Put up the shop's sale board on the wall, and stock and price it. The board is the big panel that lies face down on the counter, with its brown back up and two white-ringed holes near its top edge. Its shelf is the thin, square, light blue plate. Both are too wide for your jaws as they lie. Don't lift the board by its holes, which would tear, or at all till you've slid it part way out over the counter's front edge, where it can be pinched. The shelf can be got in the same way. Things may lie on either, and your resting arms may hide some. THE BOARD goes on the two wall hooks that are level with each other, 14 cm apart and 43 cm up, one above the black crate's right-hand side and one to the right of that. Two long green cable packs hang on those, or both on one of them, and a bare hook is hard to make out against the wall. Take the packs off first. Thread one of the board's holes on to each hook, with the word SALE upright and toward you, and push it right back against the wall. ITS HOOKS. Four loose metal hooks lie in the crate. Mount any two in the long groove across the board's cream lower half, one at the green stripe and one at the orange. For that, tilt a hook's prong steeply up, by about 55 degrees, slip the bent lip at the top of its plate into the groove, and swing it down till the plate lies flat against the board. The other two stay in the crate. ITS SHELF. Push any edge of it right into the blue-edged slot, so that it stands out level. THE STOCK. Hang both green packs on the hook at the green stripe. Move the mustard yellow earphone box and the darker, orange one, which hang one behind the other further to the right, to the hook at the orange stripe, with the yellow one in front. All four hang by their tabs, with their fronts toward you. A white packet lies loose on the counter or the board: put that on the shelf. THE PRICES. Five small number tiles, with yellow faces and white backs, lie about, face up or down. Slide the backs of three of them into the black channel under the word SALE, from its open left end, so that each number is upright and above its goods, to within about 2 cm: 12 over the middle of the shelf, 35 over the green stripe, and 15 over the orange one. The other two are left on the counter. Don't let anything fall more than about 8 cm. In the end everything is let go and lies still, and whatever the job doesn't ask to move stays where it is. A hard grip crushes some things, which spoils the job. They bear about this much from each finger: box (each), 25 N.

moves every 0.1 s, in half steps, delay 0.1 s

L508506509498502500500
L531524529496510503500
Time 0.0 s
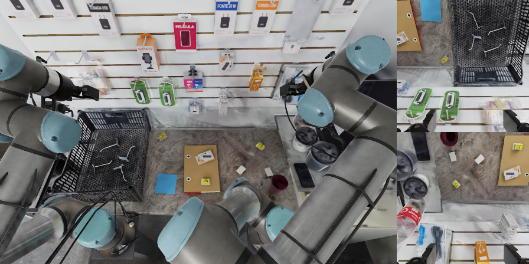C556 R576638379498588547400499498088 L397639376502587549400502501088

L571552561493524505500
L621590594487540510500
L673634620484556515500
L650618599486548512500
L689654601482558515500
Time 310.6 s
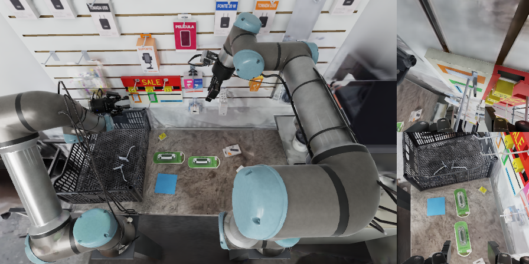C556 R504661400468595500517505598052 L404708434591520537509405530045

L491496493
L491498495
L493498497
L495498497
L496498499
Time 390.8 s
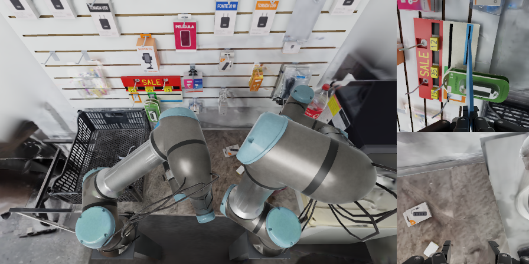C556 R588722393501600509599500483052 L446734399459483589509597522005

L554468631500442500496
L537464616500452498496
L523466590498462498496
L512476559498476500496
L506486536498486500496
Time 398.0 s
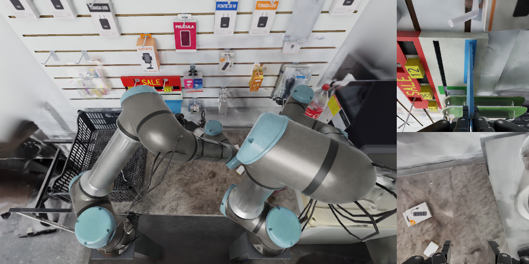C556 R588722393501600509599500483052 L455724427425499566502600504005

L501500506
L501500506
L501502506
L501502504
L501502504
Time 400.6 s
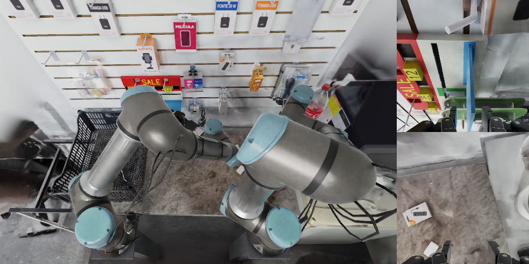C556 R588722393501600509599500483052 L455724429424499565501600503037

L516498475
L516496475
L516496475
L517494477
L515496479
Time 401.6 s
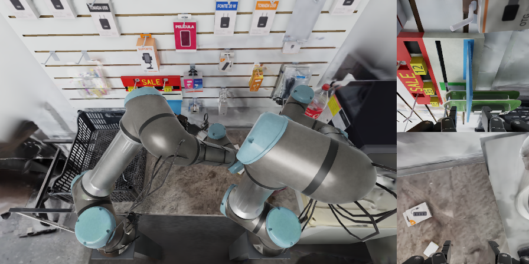C556 R588722393501600509599500483052 L459724423424499565501600503037

L508496489
L508496489
L509496491
L507496491
L507496491
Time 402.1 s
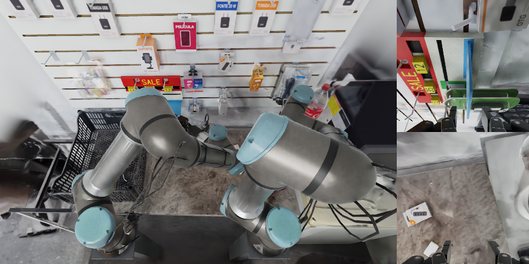C556 R588722393501600509599500483052 L460724421424499565501600503037

L507496491
L507496491
L507496491
L507496493
L507496493
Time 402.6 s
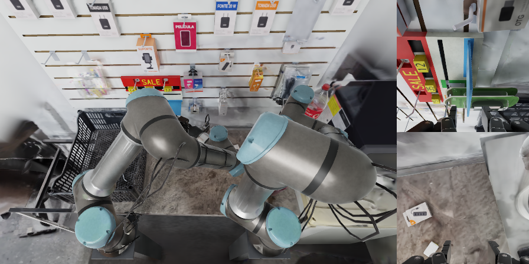C556 R588722393501600509599500483052 L460724420424499565501600503037

L507496493
L507496493
L507496493
L505496493
L505496495
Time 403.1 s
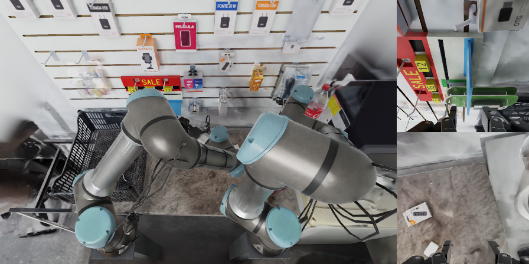C556 R588722393501600509599500483052 L461724419424499565501600503037

L504496497
L504496497
L502496498
L502496498
hold
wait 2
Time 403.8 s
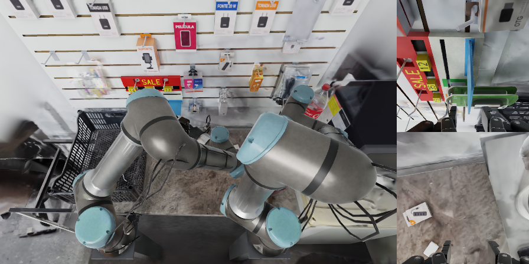C556 R588722393501600509599500483052 L462723418424499565501600503037

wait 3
L488492498501494496500
L456466489507480483500
L410432472512460464500
L364406451519440442500
L336392427522424422500
L329396408522416409500
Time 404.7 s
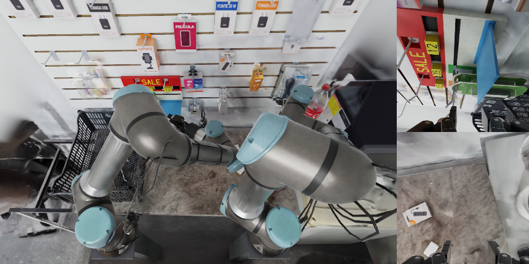C556 R588722393501600509599500483052 L450714414415509551517598511037

L344412402519416404500
L373432407516426408500
L411452425512444425500
L445472450508464448500
L471484470505480469500
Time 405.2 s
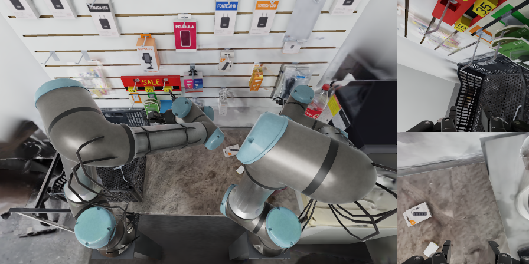C556 R588722393501600509599500483052 L430703401413546520550581532037

L485492484503490483500
L493496493501496492500
L495498497
hold
hold
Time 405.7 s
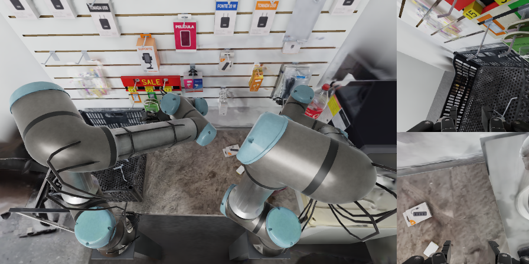C556 R588722393501600509599500483052 L429702399416552517554577535037

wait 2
L494502501500498500500
L476502500495494497500
L447504498491486493500
L414506496486478486500
L379508489478472479500
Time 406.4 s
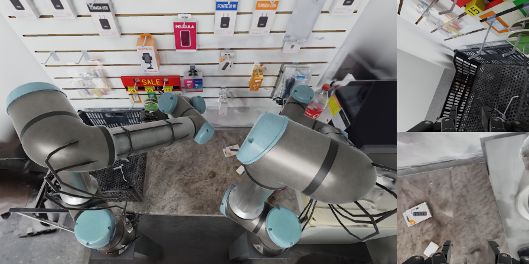C556 R588722393501600509599500483052 L424702399417554512554576535037

L345510483475464472500
L319510473472460462500
L299510462472456454500
L285508450473456446500
L275506437478456439500
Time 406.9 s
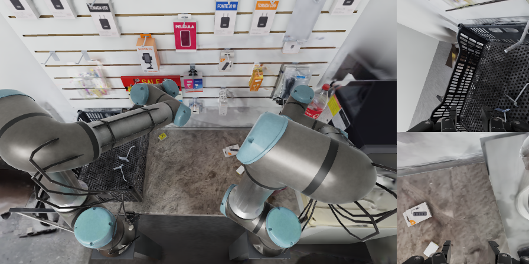C556 R588722393501600509599500483052 L399703396428568488560571536037

L271502426485458434500
L271496414495460430500
L276490405505464430500
L280482396513468433500
L290474390524474437500
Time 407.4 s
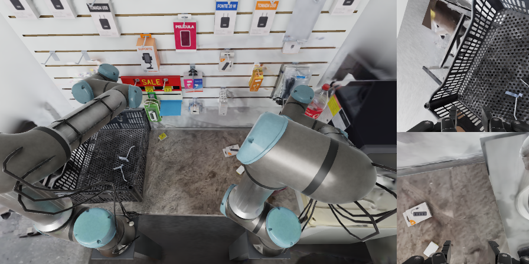C556 R588722393501600509599500483052 L364703384460587471573549547037

L299466385531478442500
L310458381539482451500
L324452379542486461500
L338448378544490471500
L355448384543492479500
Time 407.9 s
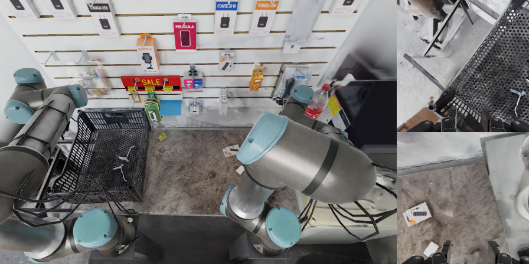C556 R588722393501600509599500483052 L338698368486598483577521560037

L375450391540496485500
L397454401535496492500
L418460418528498496500
L442470441520498499500
L463480461514500500500
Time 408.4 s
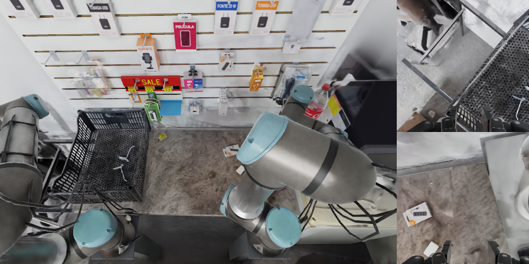C556 R588722393501600509599500483052 L320691353494600502576503565037

L480490479508500501500
L490496489
L495498495
hold
hold
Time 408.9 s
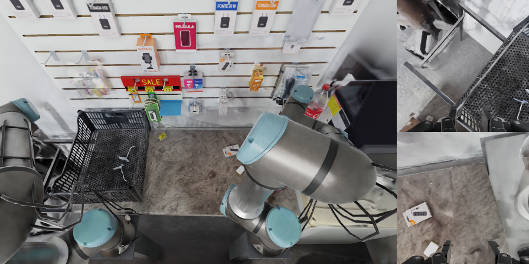C556 R588722393501600509599500483052 L316689349494600507576500565037

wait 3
R494508503498492498500
R481530509491472491500
R460562517483444481500
R435594525473412468500
R410622531463384459500
R390640532456364452500
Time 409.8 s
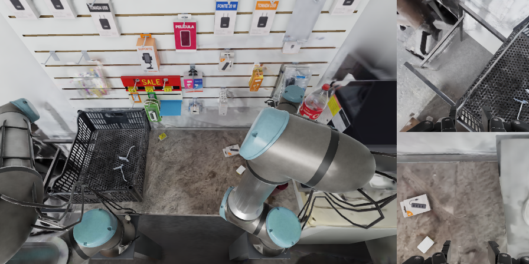C556 R584728395507600503600493503052 L316689349494600507576500565037

R377648528453354449500
R374642522453356449500
R383624515458372454500
R408594509468400463500
R438562506478434475500
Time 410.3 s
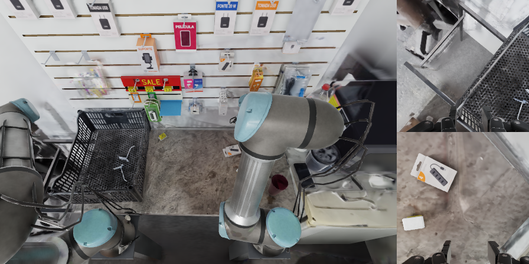C556 R567749399533594495569480570052 L316689349494600507576500565037

R462536502487460484500
R480518501492480491500
R490508502497490496500
R496504501
hold
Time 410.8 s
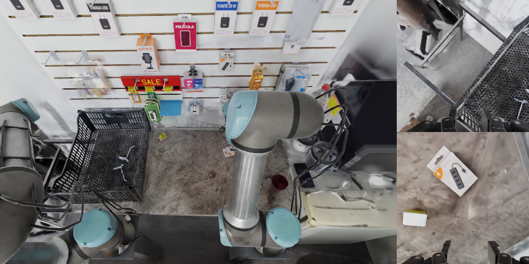C556 R561755399542591496550480585052 L316689349494600507576500565037

hold
hold
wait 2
R494506503498494498500
R480526515493478493500
R456554529485454484500
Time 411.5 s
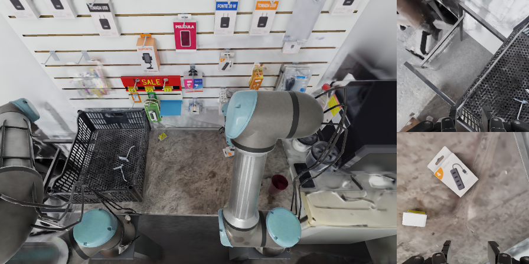C556 R561755399542591497548480585052 L316689349494600507576500565037

R428584542480430475500
R404612546473410468500
R385630543470398462500
R380636534467396461500
R386626521470406462500
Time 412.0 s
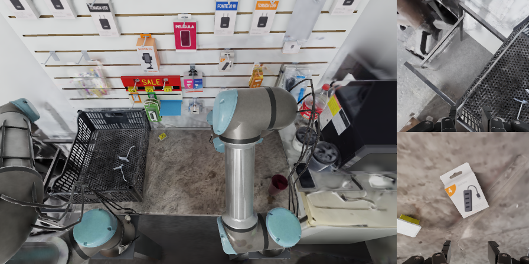C556 R550768405553585505512487598052 L316689349494600507576500565037

R409600511477426469500
R438568504484450478500
R462540502492470487500
R480520501495484493500
R490510502497492496500
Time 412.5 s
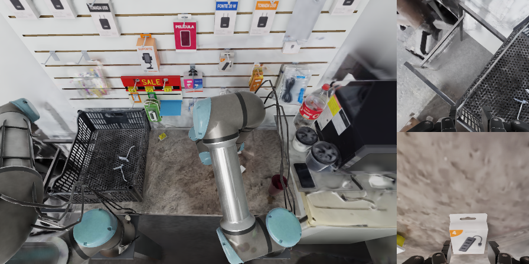C556 R538782406561577516476499597052 L316689349494600507576500565037

R496504503
hold
hold
hold
hold
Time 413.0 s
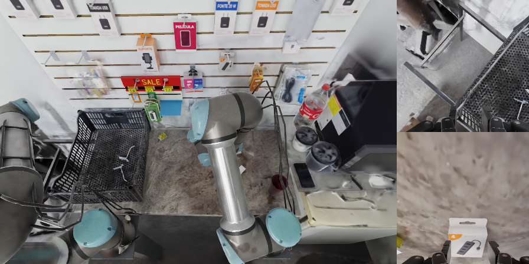C556 R537783407562577517473500596052 L316689349494600507576500565037

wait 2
R508506501500502500524
R514514502500502500524
R523522504500502500524
R529528505500502500524
R531530505500500500511
